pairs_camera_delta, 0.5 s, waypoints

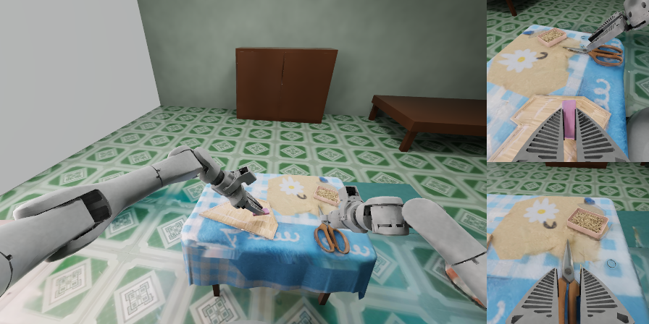R 337 223 773, 2 30 95, 100 1 -2, 41. L 67 190 782, 62 57 54, 22 53 -82, 20. Base. Camera 649, 0 -84 -54

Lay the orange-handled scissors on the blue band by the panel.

R: position x=+0 y=+3 z=+12 rotation rx=+0.3 ry=-0.7 rz=+0.1 grip=+1 | L: position x=-19 y=+1 z=+16 rotation rx=-0.3 ry=-3.1 rz=-1.6 grip=-20 | base forward=+0 left=+0 turn_left=+0.0
